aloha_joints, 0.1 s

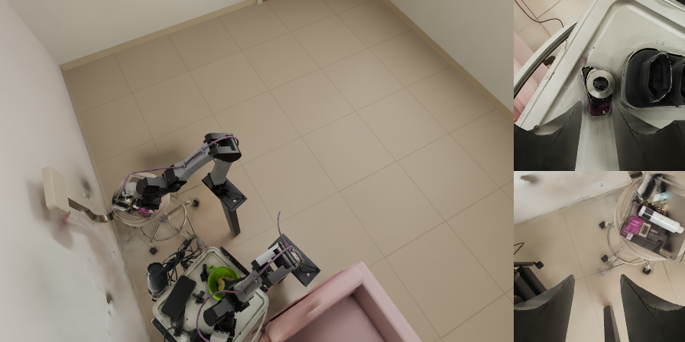R joints -22 70 38 -8 10 9, 298 -376 112, 63 -44 -64, -58 -82 -1, 45. L joints -9 105 46 12 -33 -31, 407 241 21, 66 44 -61, 57 -82 2, 29. Camera 246 259 1342, -30 -30 -91, -71 70 0
[-0.162, 1.836, 0.811, 0.207, -0.578, -0.545, 0.34, -0.383, 1.228, 0.660, -0.142, 0.169, 0.154, 0.52]

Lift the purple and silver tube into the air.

[-0.162, 1.848, 0.813, 0.217, -0.560, -0.523, 0.35, -0.383, 1.228, 0.660, -0.142, 0.169, 0.154, 0.52]
